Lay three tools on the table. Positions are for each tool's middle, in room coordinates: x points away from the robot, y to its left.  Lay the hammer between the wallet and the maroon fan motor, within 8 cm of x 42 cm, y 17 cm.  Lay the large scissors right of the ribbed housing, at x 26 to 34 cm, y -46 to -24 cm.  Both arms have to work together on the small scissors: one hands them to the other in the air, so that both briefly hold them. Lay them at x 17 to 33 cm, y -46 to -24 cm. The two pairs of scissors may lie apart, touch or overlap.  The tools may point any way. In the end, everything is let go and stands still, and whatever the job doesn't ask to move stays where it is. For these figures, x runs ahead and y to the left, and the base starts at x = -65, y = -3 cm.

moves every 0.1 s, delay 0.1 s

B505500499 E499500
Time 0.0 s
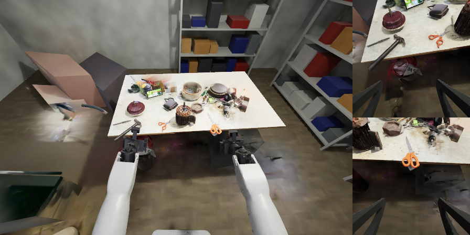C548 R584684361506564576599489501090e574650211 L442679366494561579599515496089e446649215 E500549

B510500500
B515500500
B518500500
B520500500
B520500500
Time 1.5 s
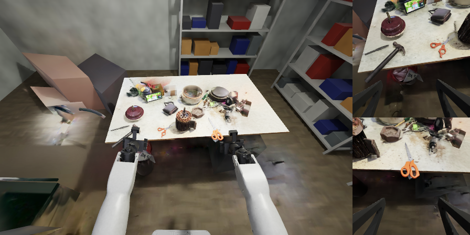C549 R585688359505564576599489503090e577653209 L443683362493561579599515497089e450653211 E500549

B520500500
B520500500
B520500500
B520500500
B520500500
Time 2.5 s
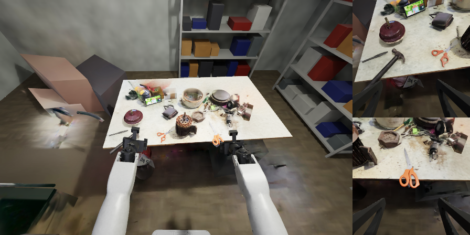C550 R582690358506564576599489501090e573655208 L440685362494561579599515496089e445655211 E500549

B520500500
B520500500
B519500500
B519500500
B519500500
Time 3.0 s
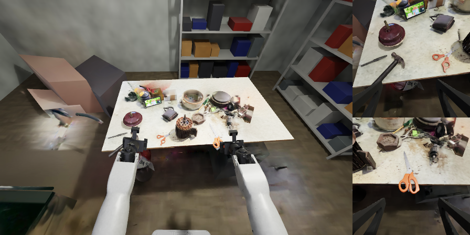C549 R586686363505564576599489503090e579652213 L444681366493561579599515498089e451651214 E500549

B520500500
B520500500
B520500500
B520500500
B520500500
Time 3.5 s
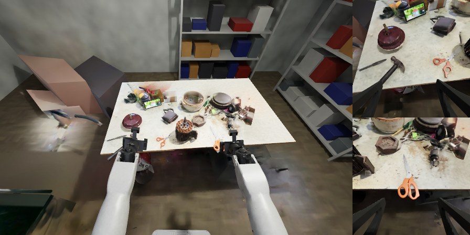C549 R582688362504564576599489503090e576653212 L440683364493561579599515498089e448653212 E500549

B520500500
B520500500
B520500500
B520500500
B520500500
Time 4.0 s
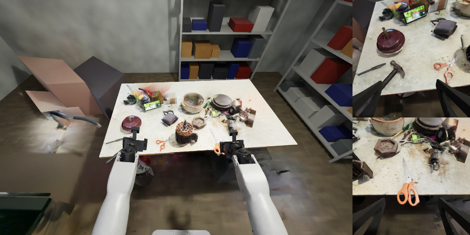C549 R583689361505564576599489503090e576654212 L441684364493561579599515498089e449654212 E500549

B520500500
B519500500
B519500500
B519500500
B520500500
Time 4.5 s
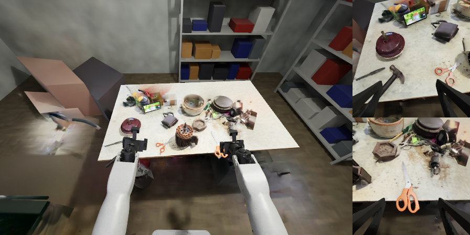C550 R585688359504564576599489503090e578654210 L442683361493561579599515498089e450653210 E500549

B520500500
B520500500
B520500500
B520500500
B520500500
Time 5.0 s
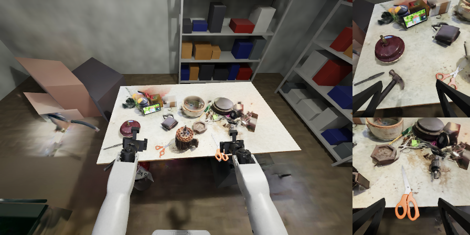C549 R584688361505564576599489503090e577653211 L442683363493561579599515497089e450653212 E500549

B520500500
B520500500
B520500500
B520500500
B520500500
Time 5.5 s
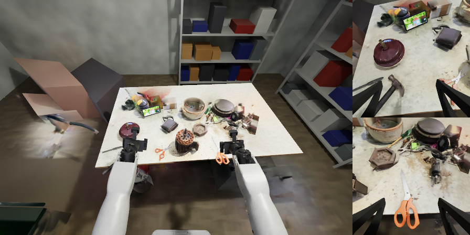C550 R584688359505564576599489503090e577653210 L441683362493561579599515498089e449653210 E500549

B520500500
B519500500
B519500500
B519500500
B520500500
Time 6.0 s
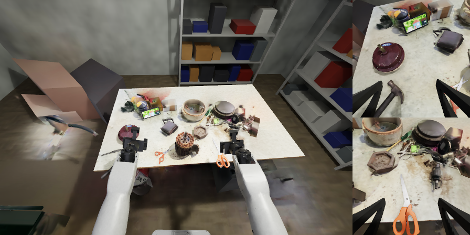C548 R580684362505564576599489502090e572649213 L438679366493561579599515497089e444649214 E500549

B520500500
B520500500
B520500500
B520500500
B520500500
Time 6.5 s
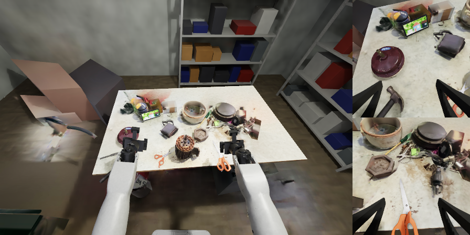C549 R584688361505564576599489503090e577654211 L442683363493561579599515497089e449653212 E500549

B520500500
B520500500
B520500500
B520500500
B520500500
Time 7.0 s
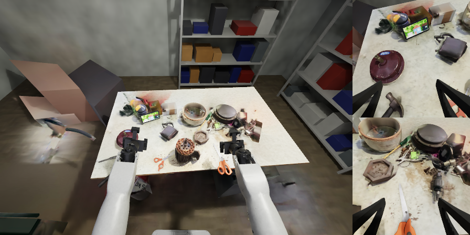C549 R579690362504564576599489503090e572656212 L437685364493561579599515498089e444655212 E500549

B520500500
B515500500
B510500500
hold
hold
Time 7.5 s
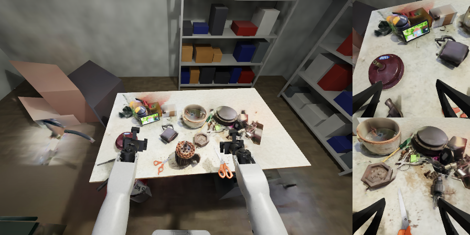C549 R584687356504564576599489503090e577653206 L442682358492561579599515498089e450652207 E500549

hold
hold
R500507495496500501500 L505507495497498499500
R500513491492500501500 L510513491493496497500
R500521486488500502500 L518520486489494495500
R501526483486501502500 L523524483488493494500
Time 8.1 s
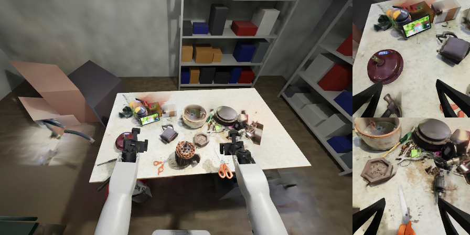C549 R583691353504570571600491504090e577653206 L443686355490567574599513501089e453653207 E500549

R502520486488501502500 L520520486490495495500
R501519487488500502500 L519520486490494495500
R501522486487500502500 L517523484488493495500
R503519488489500502500 L517520487490494495500e478500503
R507521485487500500500e602476519 L523520487489495494500e440499506
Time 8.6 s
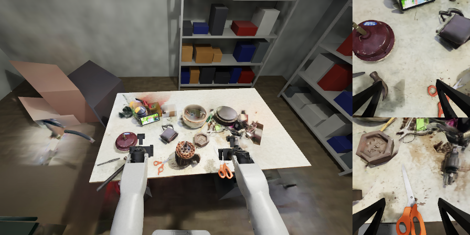C549 R581702346500584555600497505090e582652208 L452697347488580558599506511089e464653207 E500549

R513524482483501500500e608468529 L516524483486494496500e426497511
R515524481482501500500e597467532 L502524481486492499500e442497512
R516534473482501499500e581470525 L511531477484492497500e464497511
R519543466483501499500e566473517 L520534474483493495500e485499509
R521544466486501498500e551478511 L520529478486494496500
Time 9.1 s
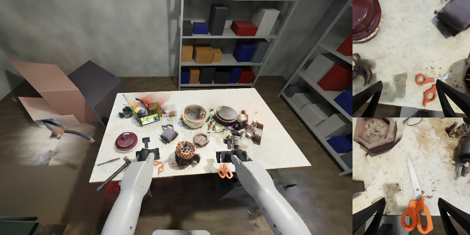C549 R579709341496590543600502506090e605646213 L459706341490590543598502520089e450652210 E500549

R521535473491501497500e537482506 L517522485494497498500
R518520487497501497500 L517519488
R510509496 L516519487499499499500
R499507496e513493504 L513519485
R498507495e516491506 L510514489498500500500e498500496
